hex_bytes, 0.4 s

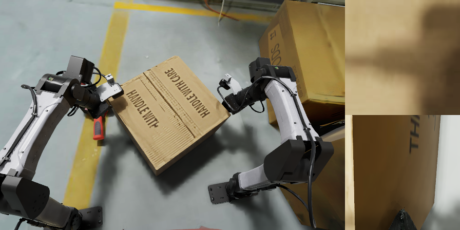R 242 652 311, -48 88 0, 72 39 57, 0. L -187 651 304, 29 93 23, 59 2 -80, 0. Camera 822, 7 92 39, 100 -8 0

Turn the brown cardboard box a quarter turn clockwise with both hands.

8328608097C481D804FFF77581E8217E47A47F5FFF
